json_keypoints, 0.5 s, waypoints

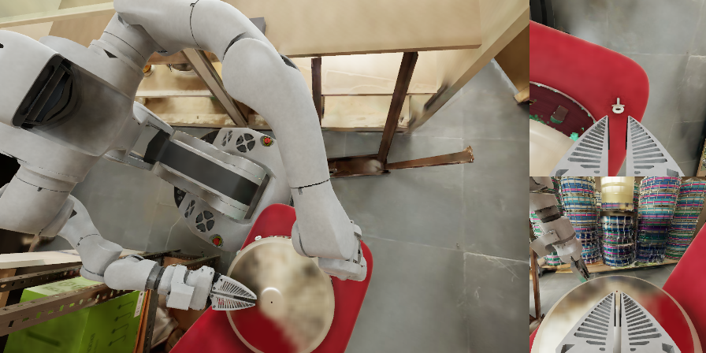R 417 -251 627, 91 20 -36, 21 -98 0, 7. L 622 -71 510, 24 -19 -95, 93 34 17, 29. Camera 491 5 1253, -30 10 -95, 87 45 -22
{"right": {"points": [307.9, -275.0, 669.7, 414.5, -237.9, 626.8, 420.3, -264.6, 626.8]}, "left": {"points": [592.9, -48.5, 624.0, 644.1, -62.8, 513.7, 598.9, -79.3, 505.6]}}

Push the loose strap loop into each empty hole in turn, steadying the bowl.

{"right": {"points": [309.1, -275.8, 660.0, 415.4, -237.6, 617.0, 421.7, -266.2, 617.1]}, "left": {"points": [600.7, -49.5, 588.8, 652.2, -66.5, 478.9, 605.9, -82.8, 471.0]}}
